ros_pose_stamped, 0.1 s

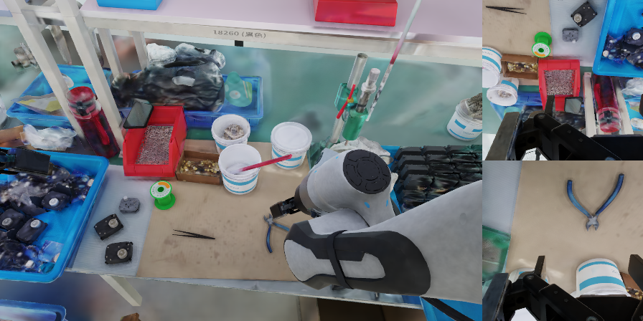R 443 -132 158, 37 14 -92, -37 93 -1, 88. L 347 361 411, 48 -2 -88, -1 100 -2, 88. Camera 53 -11 811, 63 2 -77, 3 -100 0
right_pose: {position: {x: 0.4428, y: -0.1324, z: 0.1581}, orientation: {x: -0.186, y: 0.962, z: 0.033, w: 0.197}}
right_gripper: {position: 0.0880}
left_pose: {position: {x: 0.3473, y: 0.3611, z: 0.4112}, orientation: {x: -0.007, y: 0.968, z: -0.010, w: 0.249}}
left_gripper: {position: 0.0877}

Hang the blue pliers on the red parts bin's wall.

right_pose: {position: {x: 0.4611, y: -0.1057, z: 0.1237}, orientation: {x: -0.200, y: 0.960, z: 0.040, w: 0.193}}
